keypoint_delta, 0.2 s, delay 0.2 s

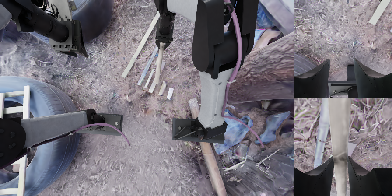R 57 536 359, 0 99 11, 99 2 -16, 23. L -281 388 243, 2 96 28, 100 0 -7, 41. Camera 639, -4 99 16, 100 4 0

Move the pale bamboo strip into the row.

R431516517536502496488500495 L500500500500500500500500500
